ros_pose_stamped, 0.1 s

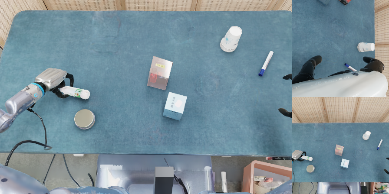R 323 -373 238, 51 40 -76, 82 3 57, 89, tips -2 80 135, -9 154 141, -21 78 98, -34 85 78, -49 82 68. L 414 355 38, -9 -33 -94, 97 -24 -1, 34, tips -12 91 121, 1 124 142, 12 81 93, 28 85 80, 45 83 72. Camera 24 35 876, 40 1 -91, 3 -100 0
right_pose: {position: {x: 0.3228, y: -0.3734, z: 0.2383}, orientation: {x: 0.609, y: 0.713, z: 0.341, w: 0.069}}
right_gripper: {position: 0.0887}
right_thumb: {thumb_x: -0.0016, thumb_y: 0.0803, thumb_z: 0.1348}
right_index: {index_x: -0.0091, index_y: 0.1536, index_z: 0.1413}
right_middle: {middle_x: -0.0209, middle_y: 0.0776, middle_z: 0.0984}
right_ring: {ring_x: -0.0338, ring_y: 0.0848, ring_z: 0.0780}
right_little: {little_x: -0.0495, little_y: 0.0819, little_z: 0.0685}
left_pose: {position: {x: 0.4138, y: 0.3545, z: 0.0382}, orientation: {x: 0.773, y: 0.609, z: -0.140, w: 0.105}}
left_gripper: {position: 0.0345}
left_thumb: {thumb_x: -0.0121, thumb_y: 0.0908, thumb_z: 0.1213}
left_index: {index_x: 0.0009, index_y: 0.1239, index_z: 0.1417}
left_middle: {middle_x: 0.0122, middle_y: 0.0806, middle_z: 0.0931}
left_ring: {ring_x: 0.0279, ring_y: 0.0854, ring_z: 0.0799}
left_little: {little_x: 0.0446, little_y: 0.0830, little_z: 0.0715}

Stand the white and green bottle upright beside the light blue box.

right_pose: {position: {x: 0.3229, y: -0.3734, z: 0.2382}, orientation: {x: 0.609, y: 0.713, z: 0.341, w: 0.069}}
right_gripper: {position: 0.0958}
right_thumb: {thumb_x: -0.0016, thumb_y: 0.0808, thumb_z: 0.1344}
right_index: {index_x: -0.0091, index_y: 0.1529, index_z: 0.1414}
left_pose: {position: {x: 0.4154, y: 0.3585, z: 0.0555}, orientation: {x: 0.772, y: 0.612, z: -0.138, w: 0.106}}
left_gripper: {position: 0.0140}
left_thumb: {thumb_x: -0.0120, thumb_y: 0.0907, thumb_z: 0.1215}
